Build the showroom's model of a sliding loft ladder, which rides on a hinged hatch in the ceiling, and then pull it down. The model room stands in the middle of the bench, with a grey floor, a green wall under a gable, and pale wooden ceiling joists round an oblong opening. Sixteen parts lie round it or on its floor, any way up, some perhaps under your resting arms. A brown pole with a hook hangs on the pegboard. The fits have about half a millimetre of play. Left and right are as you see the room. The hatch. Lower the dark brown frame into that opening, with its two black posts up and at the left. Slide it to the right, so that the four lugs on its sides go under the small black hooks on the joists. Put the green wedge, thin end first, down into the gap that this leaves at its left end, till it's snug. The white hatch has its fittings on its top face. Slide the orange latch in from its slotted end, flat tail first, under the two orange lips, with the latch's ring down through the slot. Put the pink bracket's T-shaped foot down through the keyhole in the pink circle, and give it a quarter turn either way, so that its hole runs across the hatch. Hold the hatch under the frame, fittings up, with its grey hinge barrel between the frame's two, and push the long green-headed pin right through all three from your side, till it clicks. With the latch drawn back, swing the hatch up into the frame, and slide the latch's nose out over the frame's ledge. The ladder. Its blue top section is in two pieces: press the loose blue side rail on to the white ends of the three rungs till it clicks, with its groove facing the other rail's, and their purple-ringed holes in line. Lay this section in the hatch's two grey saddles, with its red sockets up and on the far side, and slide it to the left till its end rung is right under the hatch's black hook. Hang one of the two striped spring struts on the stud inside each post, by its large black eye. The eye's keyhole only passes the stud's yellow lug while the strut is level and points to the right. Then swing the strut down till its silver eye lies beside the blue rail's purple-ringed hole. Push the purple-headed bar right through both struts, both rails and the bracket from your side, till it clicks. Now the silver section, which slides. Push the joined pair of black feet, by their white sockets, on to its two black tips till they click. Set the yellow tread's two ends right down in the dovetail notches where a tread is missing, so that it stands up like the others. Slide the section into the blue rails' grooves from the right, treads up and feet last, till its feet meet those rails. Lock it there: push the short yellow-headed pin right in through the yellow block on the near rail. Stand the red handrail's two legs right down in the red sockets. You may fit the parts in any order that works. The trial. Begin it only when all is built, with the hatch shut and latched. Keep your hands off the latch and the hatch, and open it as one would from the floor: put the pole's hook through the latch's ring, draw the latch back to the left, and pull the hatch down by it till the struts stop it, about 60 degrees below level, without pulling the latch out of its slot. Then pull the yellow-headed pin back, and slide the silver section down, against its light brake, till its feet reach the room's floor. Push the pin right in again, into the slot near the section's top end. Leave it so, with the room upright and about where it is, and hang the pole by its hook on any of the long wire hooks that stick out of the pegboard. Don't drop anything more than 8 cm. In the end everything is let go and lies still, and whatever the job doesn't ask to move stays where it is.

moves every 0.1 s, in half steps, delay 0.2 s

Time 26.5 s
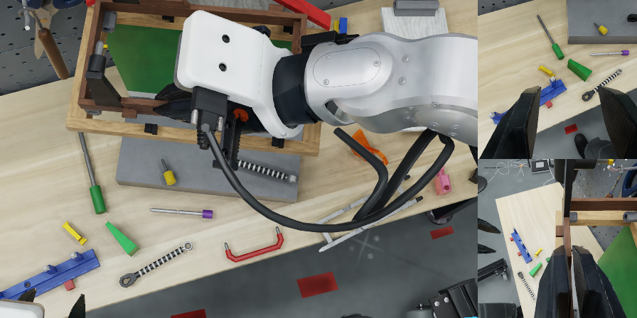C575 R483623293414550510511499599005e560612278 L454666259509562578599500488045e463624180

R499508498
R500506498
R500506498
R500506498
R502508499
R502506499
hold
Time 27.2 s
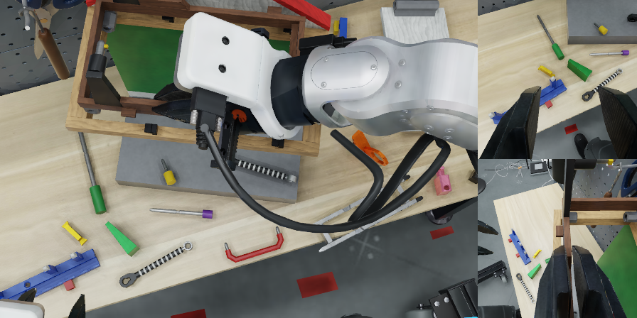C575 R482624293414549510512500599005e560613278 L454666259509562578599500488045e463624180

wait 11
R500500500
hold
hold
hold
hold
hold
hold
R500506500500502502496
R499510498
R498512500
R498510500
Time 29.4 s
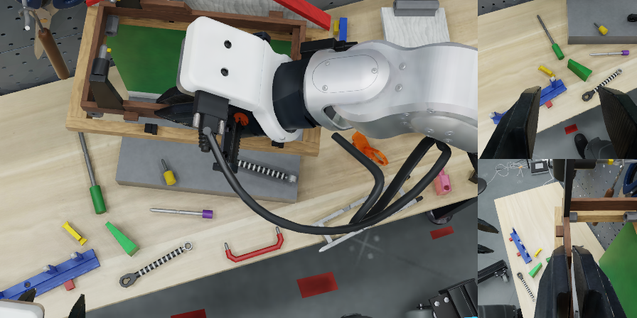C575 R483626292414549510512501599005e561614277 L454666259509562578599500488045e463624180

R498514500
R498514500
R498508500
hold
hold
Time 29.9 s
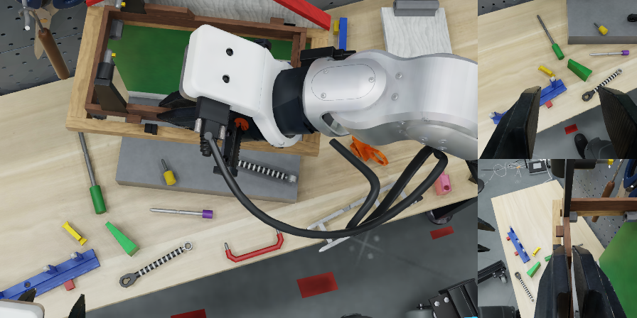C575 R483628293414549511513500599005e562615276 L454666259509562578599500488045e463624180

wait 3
R498504500
R500510500
R500512500
R500516498500500502496
R499518498
R499520498
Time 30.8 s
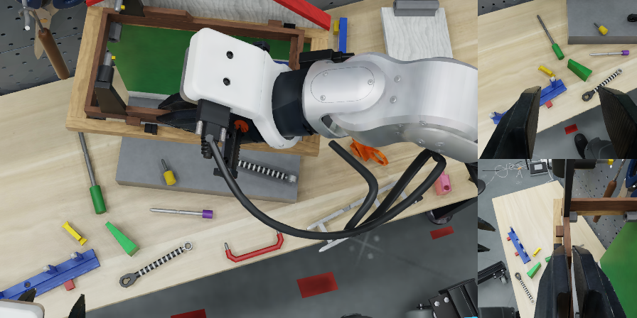C575 R483629293413548511512500599005e562616276 L454666259509562578599500488045e463624180

R499516498500498502496
R500514498
R500510500
R500510498
R500508498
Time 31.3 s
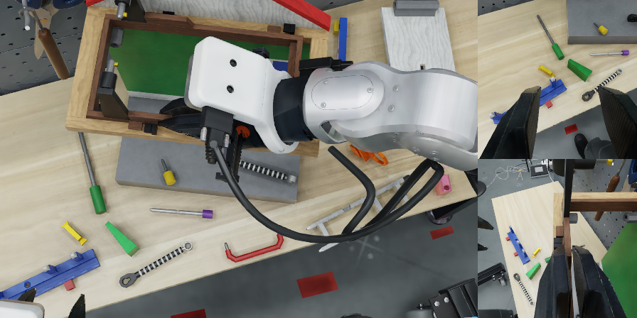C575 R482632293412546510512500599005e563618275 L454666259509562578599500488045e463624180

R500510498
R500510498
R500508498
R500510498
R500510498
R500508498
R500510498
R500510498
R500508498
R500510498
R500506498
R500502500
R499504498
R499506498
R498506500
R496506501
R498508501
R499508504
R500508502
R501508502
R502508500
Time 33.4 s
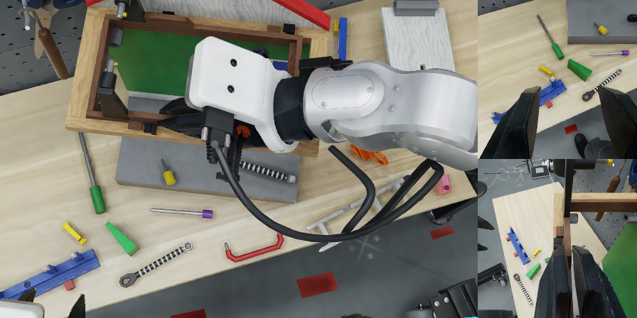C575 R482632293412546510511500599005e563618275 L454666259509562578599500488045e463624180

R500508498
R499508498
R498510500
R498510500
R500510502
R501510502
R501510502
R500510502
R500510500
R500510502
R500510502
R500510502
R500510502
R500510502
R500510502
R501510502
R501510502
R500510502
R500506500
R502504500
R500506500
R499506498
R496508499
R496508501
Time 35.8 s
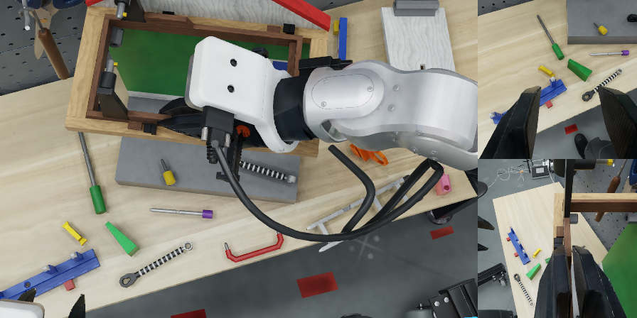C575 R482632293412546510511500599005e563618275 L454666259509562578599500488045e463624180

R498510501
R500510502
R500510502
R501512502
R502512500
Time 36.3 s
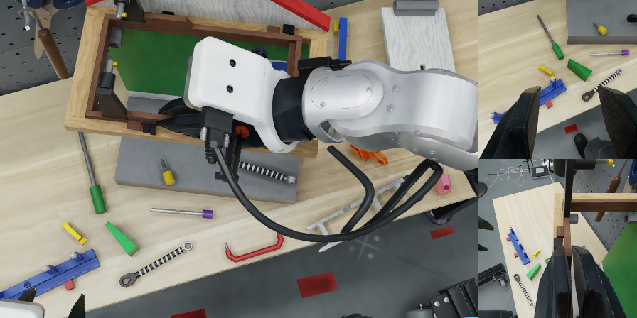C575 R482632293412546510511500599005e563618275 L454666259509562578599500488045e463624180

R502510499
R500512500
R498512500
R500512500
R501512502
R501512502
R500512500
R500512500
R500512502
R501512502
R501512502
R502512500
R500512502
R500512500
R501512502
R501512502
R501512502
R500512500
R500508500
R500504500499500498496
R500506498
R499506498
R497508497
R496510499
R498510501
R498512501
R498512501
R500512500
